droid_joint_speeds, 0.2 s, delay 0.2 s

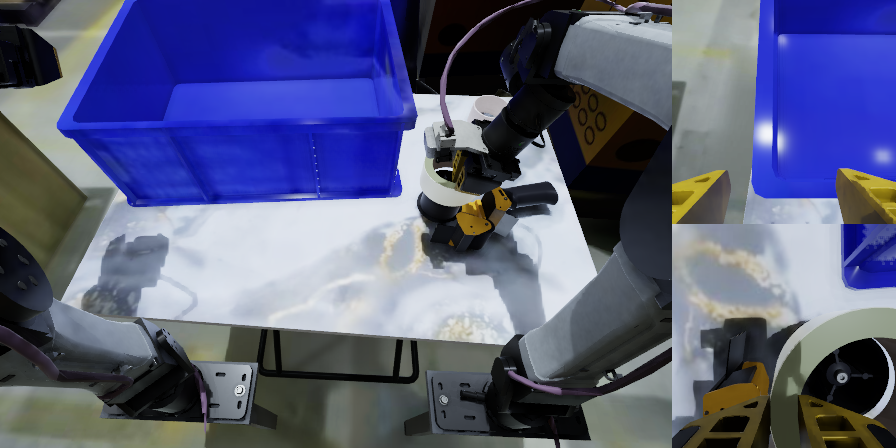R joints -1 98 77 -69 -18 -93, 307 -184 127, 1 31 -95, 100 4 2, 13. L joints 40 82 88 -55 27 25, 327 413 305, 74 4 -68, 8 -100 4, 55. Camera -61 -1 562, 54 3 -84, 4 -100 -1

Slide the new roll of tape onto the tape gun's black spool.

[-0.01, -0.01, -0.01, 0.00, 0.00, -0.01, 1.00, 0.00, 0.00, 0.00, 0.00, 0.00, 0.00, 0.42]
